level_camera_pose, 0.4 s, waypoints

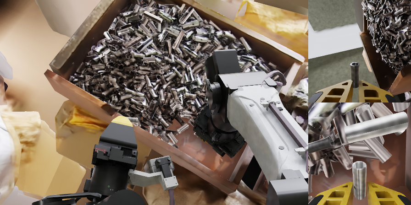R 128 685 187, 0 100 -4, 73 -3 -69, 13. L -55 540 178, 14 18 97, -21 97 -15, 5. Camera 702, 0 93 37, 100 0 0
R532671297500600496573497431013 L486635294514518597479597485005

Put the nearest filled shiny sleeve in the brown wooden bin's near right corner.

R534659298496600497599504484000 L487635294513519597479597484000
